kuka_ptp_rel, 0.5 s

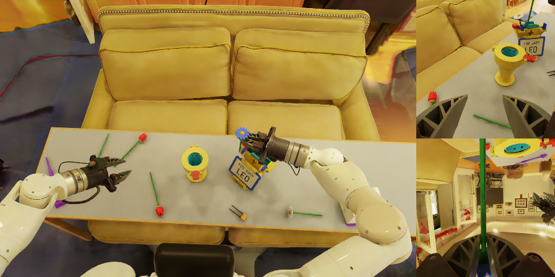R joints 23 -33 -60 -82 -72 33 -58, 509 -129 519, 35 93 -8, -93 35 3, 5. L joints 53 23 -33 -113 -76 2 -42, 397 279 468, 52 -63 -58, -78 -63 0, 43. Camera 12 -34 1450, 46 2 -89, 4 -100 -1

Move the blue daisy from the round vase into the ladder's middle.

R: PTP_REL {A1 -2.33, A2 6.19, A3 -0.60, A4 4.50, A5 0.22, A6 3.50, A7 -2.92}
R: GRIP(0.0)
L: GRIP(44.2)
